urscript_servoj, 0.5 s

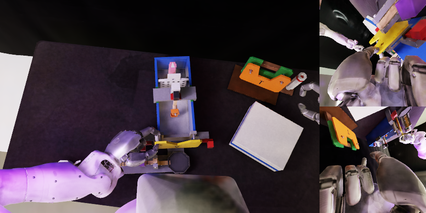R joints 89 -91 2 100 -84 5 18, 462 -332 279, 28 55 -79, -96 12 -26, 20, tips -55 -80 195, -48 -104 194, -28 -77 100, -9 -79 93, 10 -87 83. L joints 82 -62 -37 123 -68 -50 -2, 328 63 154, 13 -85 -51, 99 15 0, 5, tips -43 89 191, -44 101 190, -23 75 103, -3 77 97, 16 85 87. Camera 180 48 1045, 29 2 -96, 8 -100 0
servoj([1.5513, -1.5903, 0.0425, 1.7475, -1.4610, 0.0939, 0.3099]) # right
rq_move(201) # right
set_thumb([-0.055, -0.080, 0.195]) # right
set_index([-0.048, -0.104, 0.194]) # right
set_middle([-0.028, -0.077, 0.100]) # right
set_ring([-0.009, -0.079, 0.093]) # right
set_little([0.010, -0.087, 0.083]) # right
servoj([1.4347, -1.0885, -0.6467, 2.1475, -1.1936, -0.8696, -0.0317]) # left
rq_move(241) # left
set_thumb([-0.043, 0.089, 0.191]) # left
set_index([-0.044, 0.101, 0.190]) # left
set_middle([-0.023, 0.075, 0.103]) # left
set_ring([-0.003, 0.077, 0.097]) # left
set_little([0.016, 0.085, 0.087]) # left

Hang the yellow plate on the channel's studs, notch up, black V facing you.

rq_move(196) # right
set_thumb([-0.054, -0.081, 0.194]) # right
set_index([-0.048, -0.103, 0.193]) # right
servoj([1.3852, -1.1003, -0.5795, 2.1333, -1.2054, -0.8350, -0.0337]) # left
rq_move(255) # left
set_thumb([-0.043, 0.088, 0.191]) # left
